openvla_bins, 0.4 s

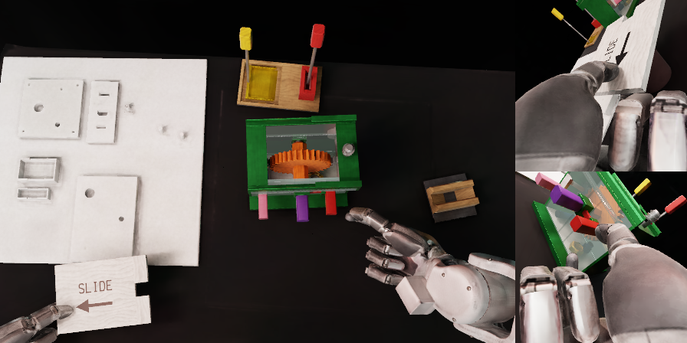R 153 74 883, -90 -42 11, -1 -24 -97, 38, tips -46 -74 199, -42 -119 199, -20 -78 101, 0 -78 92, 18 -85 81. L -290 212 861, 90 -43 11, 0 24 97, 6, tips -41 90 190, -41 103 189, -20 76 99, 0 77 93, 18 84 83. Camera 965, 0 -24 -97

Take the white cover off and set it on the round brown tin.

108 117 131 128 128 128 103 128 128 128 128 128 128 128 128 128 128 128 128 128 128 128 130 133 143 121 126 129 0 128 128 128 128 128 128 128 128 128 128 128 128 128 128 128
